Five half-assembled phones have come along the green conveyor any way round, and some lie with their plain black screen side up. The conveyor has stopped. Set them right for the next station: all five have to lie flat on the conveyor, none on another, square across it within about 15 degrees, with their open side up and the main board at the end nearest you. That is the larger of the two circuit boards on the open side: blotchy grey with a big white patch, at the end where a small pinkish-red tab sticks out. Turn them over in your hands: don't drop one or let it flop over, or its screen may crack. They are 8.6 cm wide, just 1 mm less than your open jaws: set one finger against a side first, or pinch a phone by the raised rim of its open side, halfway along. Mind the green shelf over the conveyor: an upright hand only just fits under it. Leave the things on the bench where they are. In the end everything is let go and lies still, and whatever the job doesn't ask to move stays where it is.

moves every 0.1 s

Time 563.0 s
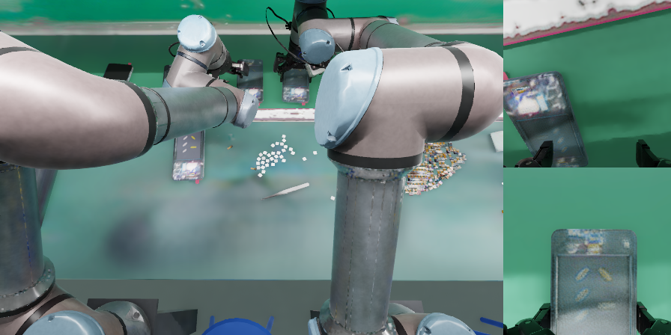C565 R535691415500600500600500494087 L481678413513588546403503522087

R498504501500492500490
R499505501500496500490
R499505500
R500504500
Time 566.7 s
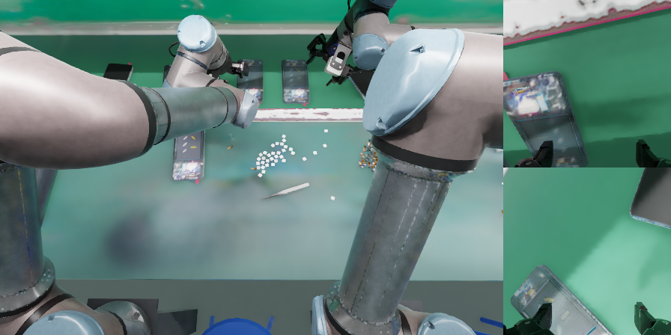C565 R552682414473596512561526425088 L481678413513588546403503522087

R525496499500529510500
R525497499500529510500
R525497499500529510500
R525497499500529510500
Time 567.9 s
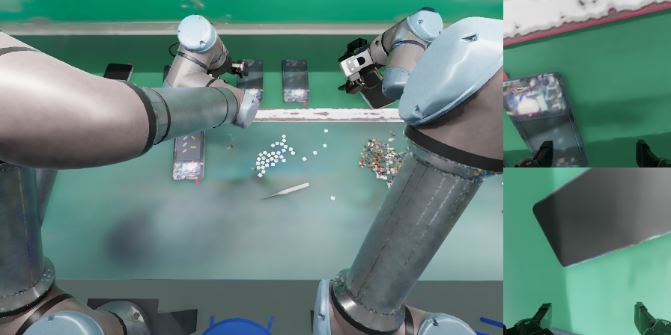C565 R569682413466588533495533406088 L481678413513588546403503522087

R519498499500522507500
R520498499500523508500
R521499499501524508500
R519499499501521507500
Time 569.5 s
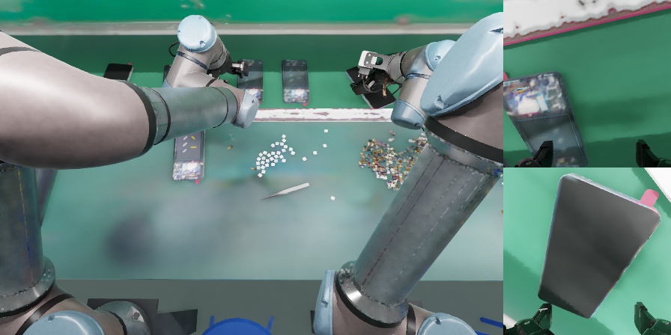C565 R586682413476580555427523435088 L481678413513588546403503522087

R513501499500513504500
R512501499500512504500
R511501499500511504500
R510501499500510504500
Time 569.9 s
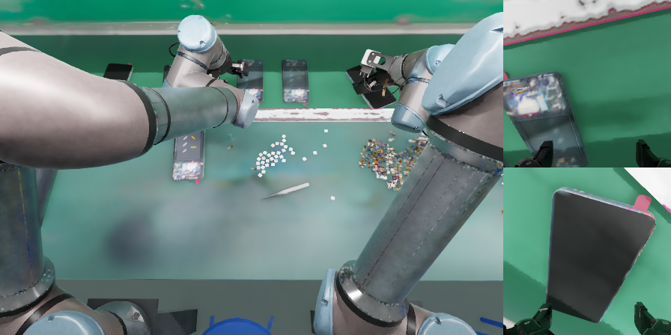C565 R589683413479579557420520443088 L481678413513588546403503522087

R508501499500508503500
R507501499500508503500
R507500499500507502500
R507500499500507502500
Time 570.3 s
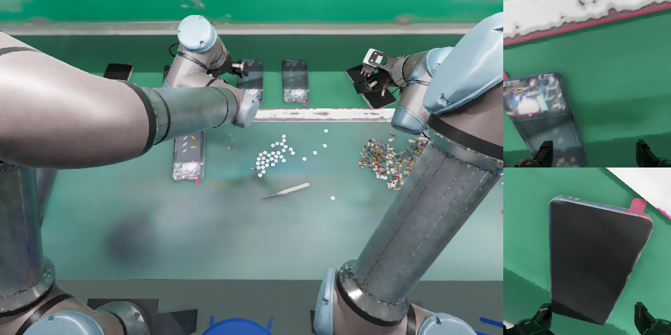C565 R590683413481579558416518448088 L481678413513588546403503522087

R506500499500506502500
R506500499500506502500
R506500499500505502500
R506500499500505502500
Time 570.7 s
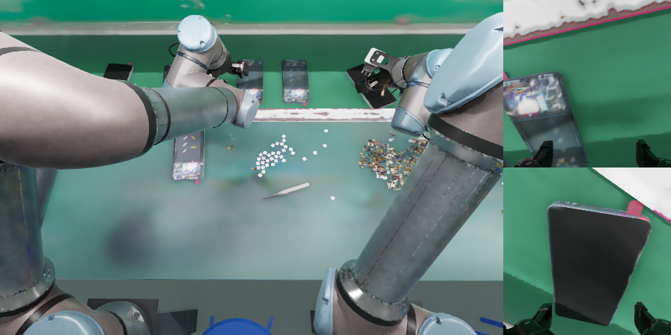C565 R592683412482578559414517452088 L481678413513588546403503522087

R506500499500505502500
R506501499500505502500
R506501499500505502500
R506501500500505502500
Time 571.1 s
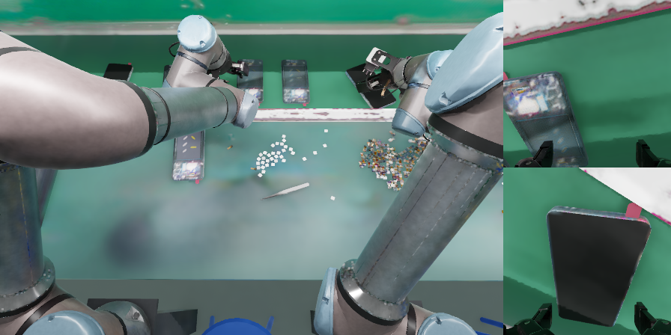C565 R593683412483578560412515455088 L481678413513588546403503522087

R505500500500506501500
R505500500500506501500
R504500499500504501500
R503500499500503501500
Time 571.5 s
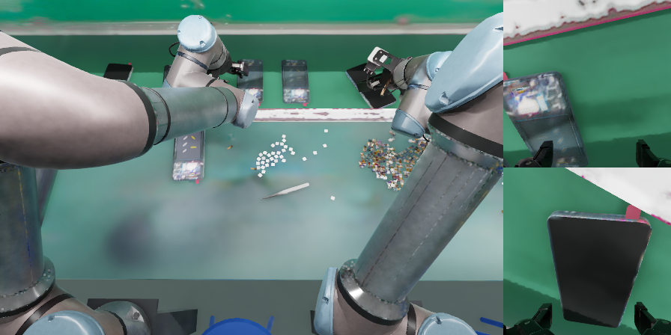C565 R594683412485578561410514459088 L481678413513588546403503522087

hold
hold
hold
hold
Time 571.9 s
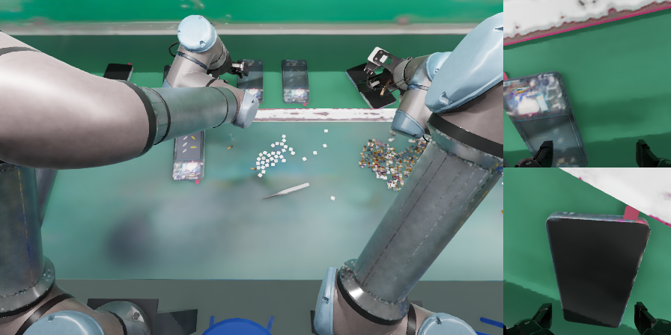C565 R594683412485578561409514460088 L481678413513588546403503522087

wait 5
R500503499
R500506498
R500508497
R500511496
R500510497
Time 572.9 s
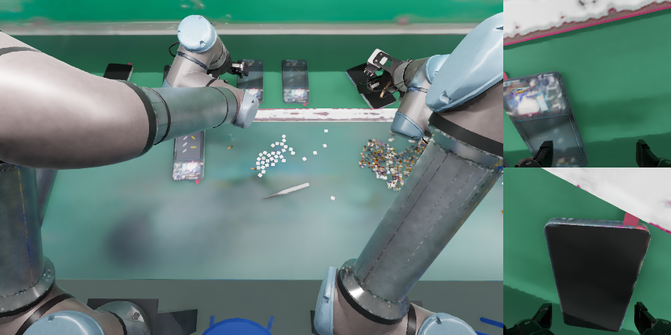C565 R594685411485578561409514461088 L481678413513588546403503522087

R500510498
R499510499
R499509499
R500509500
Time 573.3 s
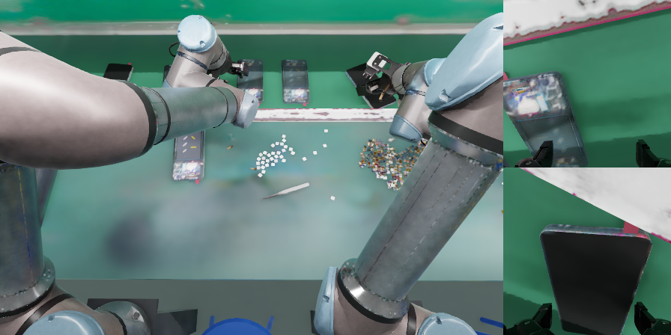C565 R594687411485578561409514461088 L481678413513588546403503522087

R500508500
R501508500
R501506500
R502505501
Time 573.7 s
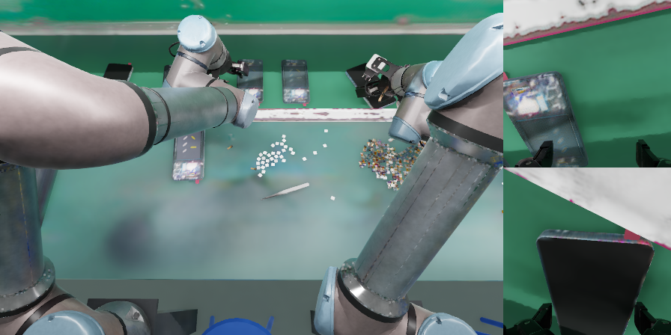C565 R595689411485578561409514461088 L481678413513588546403503522087

R502503502
R503502502499499501500
R503502502
R503502502
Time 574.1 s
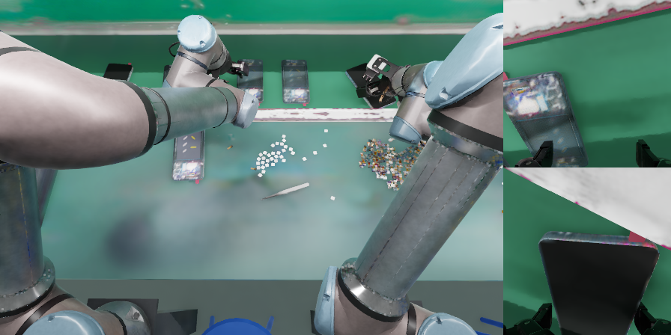C565 R595689411485578561409513460088 L481678413513588546403503522087

R503502502499499503500
R503502502498500503500
R502502502499500503500
R502502502498500504500
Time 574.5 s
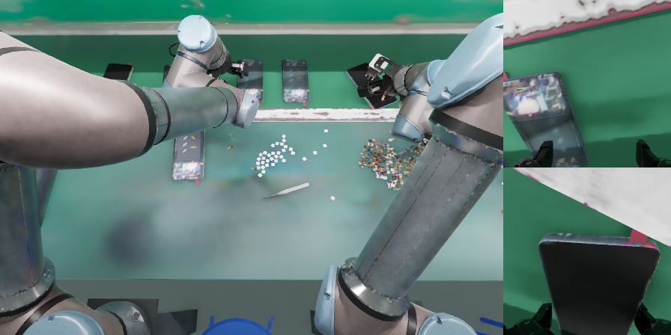C565 R596690412483578560409511460088 L481678413513588546403503522087

R502503502498500505500
R502503502498500506500
R502503501498500505500
R502503501498500506500
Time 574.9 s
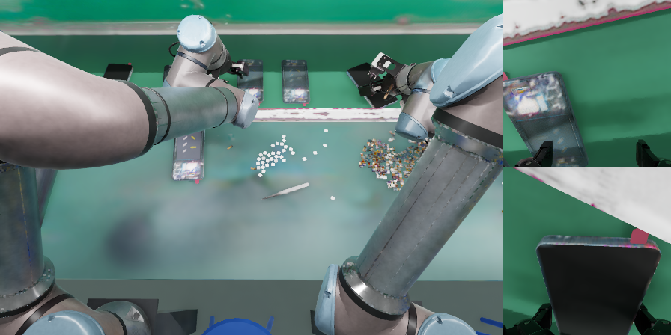C565 R596690412480579558409506460088 L481678413513588546403503522087

R501503501497500507500
R501503501497500506500
R500502501498500505500
R500502501498500503500
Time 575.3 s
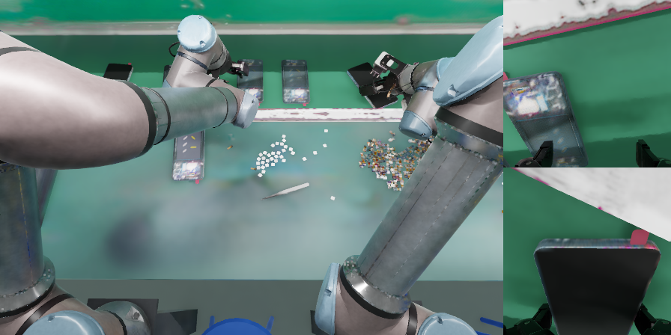C565 R597691412476579557408501460088 L481678413513588546403503522087

hold
hold
hold
hold
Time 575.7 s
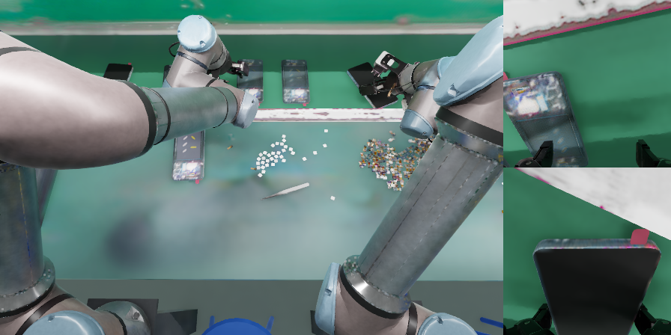C565 R596691412475579556408500460088 L481678413513588546403503522087

hold
hold
hold
hold
R500499499501500500482 L505499500500498498500
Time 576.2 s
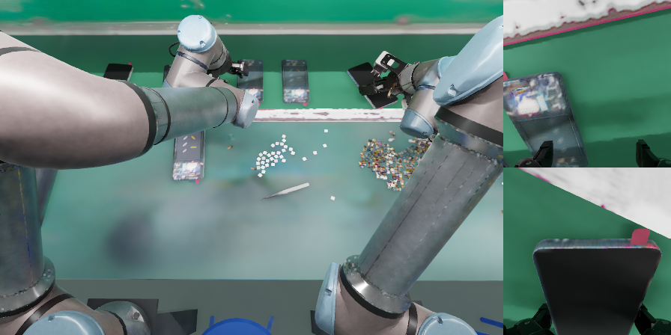C565 R596691412475579556408500460088 L481678413513588546403503522087

R500499499501500500482 L510498500500497497500
R500499499501500500482 L515497499500495495500
L519496499500495494500
R500497499500500500484 L520495499500494493500
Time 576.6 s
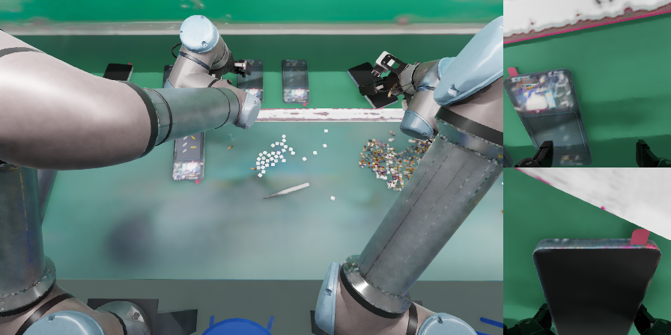C565 R597691412475579557408500460087 L483678413515587546402506519087

R500493500500500500484 L521495499500494493500
R499488501498500502484 L521495499500493492500
R498483504497500503490 L521495499500493492500
R495480504492500509490 L521496499500493492500
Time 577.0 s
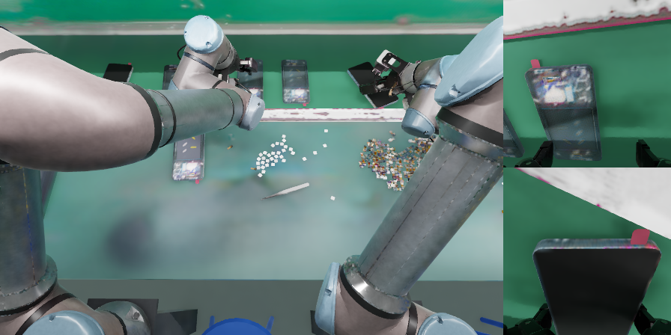C565 R596690412474579556408499460087 L488676413517587547402512514087

R493478505488500514490 L521496499500494492500
R491477504485500519490 L522496499500494493500
R489477502482500522490 L522496499500494493500
R488477501481500524490 L522495499500494493500
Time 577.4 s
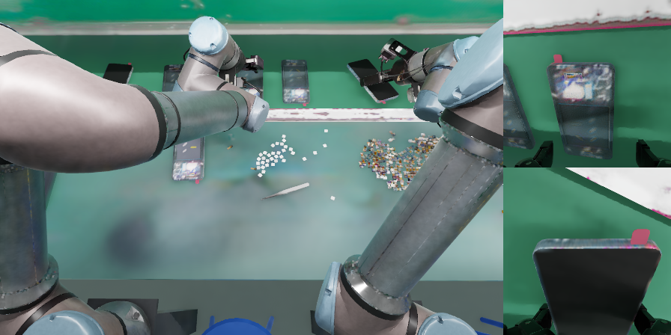C565 R594685413463581546410481461087 L493675412520585548402518508087

R486477500481500525490 L522495499500493493500
R485477499480500525490 L521495499500493492500
R484477498480500525490 L521495499500493492500
R484479498480500525490 L521496499500493492500
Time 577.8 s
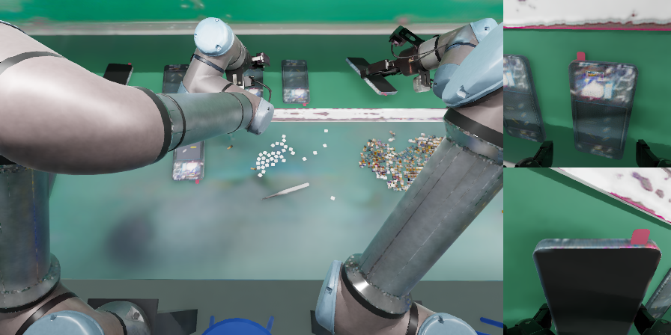C565 R591680412448578534415459465087 L497674412522584549403524503087

R483480497480500525490 L521496499500494492500
R483480497480500525490 L522496499500494493500
R483481497480500525490 L522496499500494493500
R483481496480500525490 L522495499500494493500
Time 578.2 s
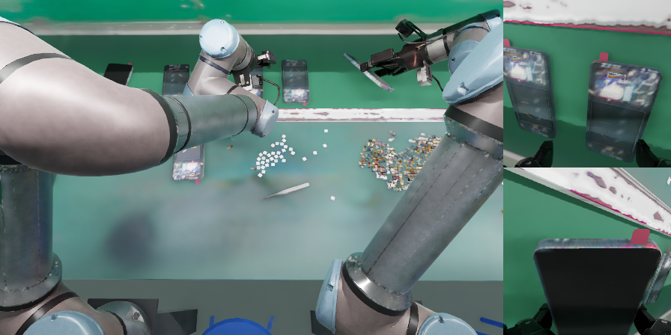C565 R587676411433571522426438474087 L502673412525583551405530498087

R482481496480500525490 L521495499500493493500
R482481496480500525490 L521495499500493492500
R482481496480500525490 L521495499500493492500
R482481496480500525490 L521496499500493492500
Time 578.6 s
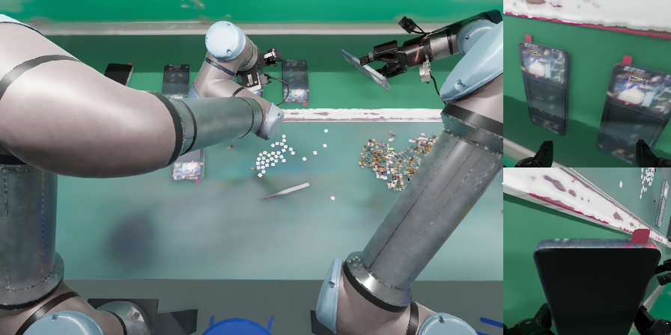C565 R582671410418556509443419488087 L508671411527581552407536492087

R482482496480500525490 L521496499500494492500
R482482496480500525490 L521496499500494493500
R483482496480500524490 L521496500500494493500
R487486497485500519490 L516497500500495495500
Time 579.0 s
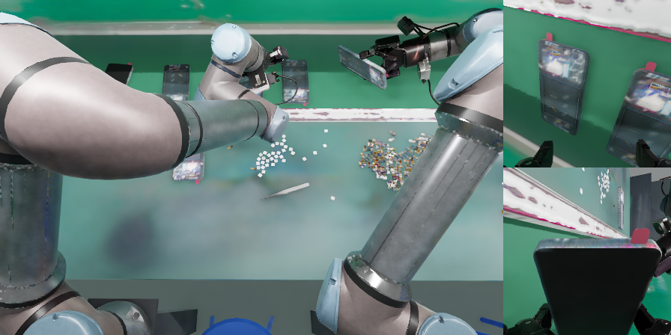C565 R578667409408539501461408502087 L512670411529579554410542488087

R487487497486500518490 L515497500500495495500
R487488497487500517490 L514497500500495495500
R488489497487499516490 L514497499500496495500
R488489497488499516490 L514497499500496495500
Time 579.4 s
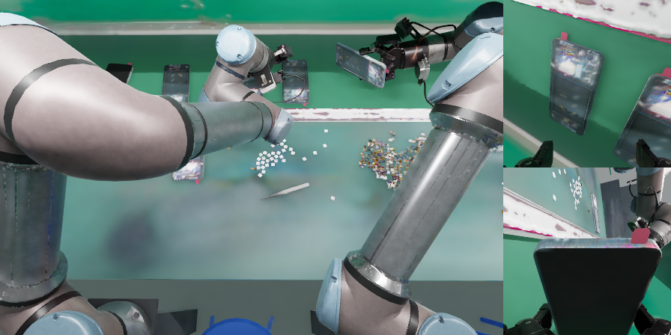C565 R576665408404527498473404512087 L515669411530578555412545485087

R488489497488499515490 L513498499500496496500
R489490498489500514490 L512498500500496496500
R490491498490500512490 L511498500500497496500
R490492498491500511490 L510498500500497497500
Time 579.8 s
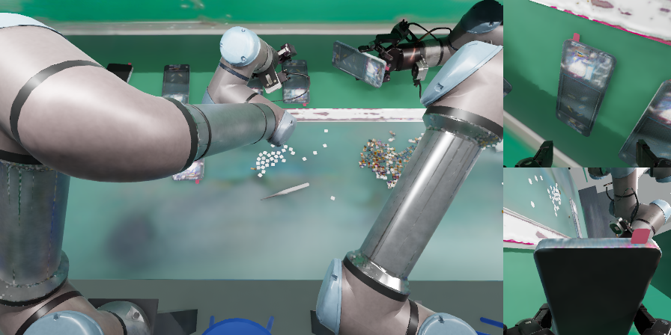C565 R573662407401514496486403522087 L518669411532577556415549481087

R491492498491500510490 L509499500500497497500
R492493498492500510490 L509499500500498497500
R492493499493500509490 L508499500500498497500
R493494499493500508490 L508499500500498497500
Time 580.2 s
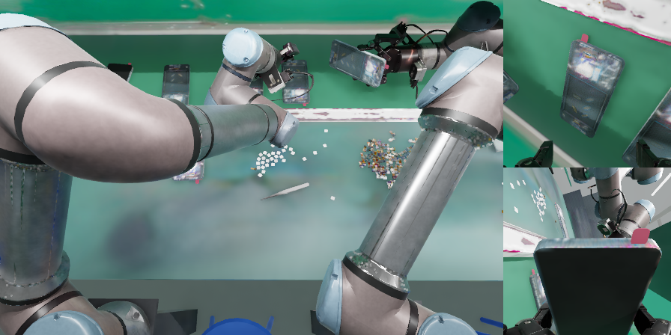C565 R571661407400506495493404528087 L520668411532576557416550480087

R493494499494499507490 L507499500
R494495499495499506490 L506499500
R495496499496499506490 L506500500500499499500
R495496499496500505490 L505500500500499499500
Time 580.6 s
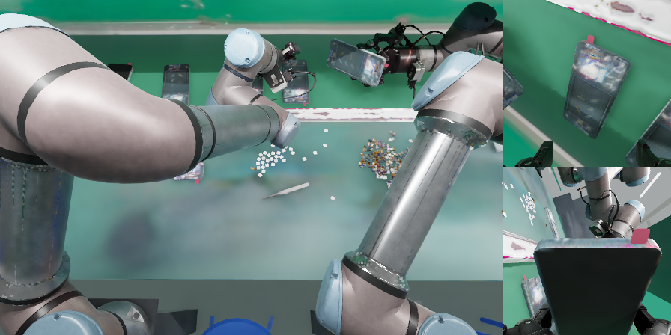C565 R570659407400500495499406533087 L521668411533575557417552479087

R496496499496500505490 L505500500500498499500
R496496499496500505490 L505500500
R496497499496500505490 L505500500500498498500
R495497499496499505490 L505500500
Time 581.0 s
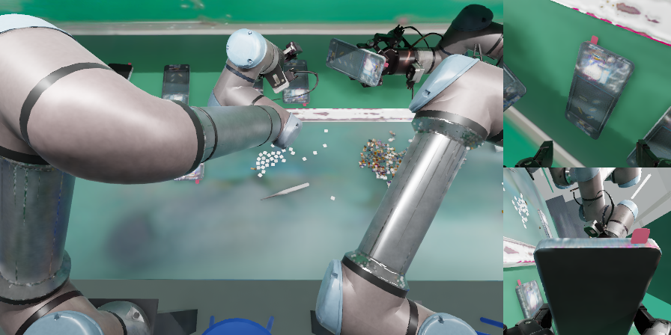C565 R569659406400496495502407536087 L522668411533575557418553478087

R495497499496499505490 L505500500
R495496499497499504490 L504500500
R495496499497499504490 L504500500500499499500
R495496499497500504490 L504500500
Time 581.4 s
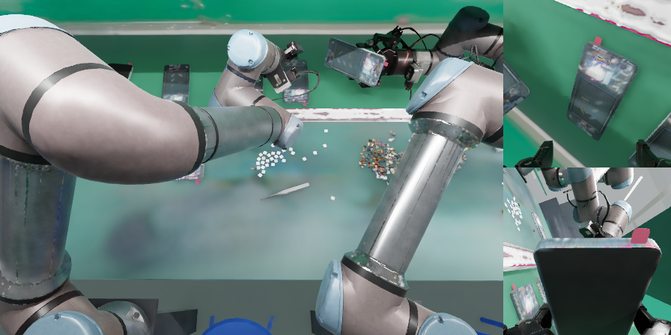C565 R568658406400492495506408539087 L523667411533575558419554477087

R496496499496500505490 L505500500500499498500
R496497499497500504490 L504500500
R497498500498500503490 L503500500
R498499500 L502500500
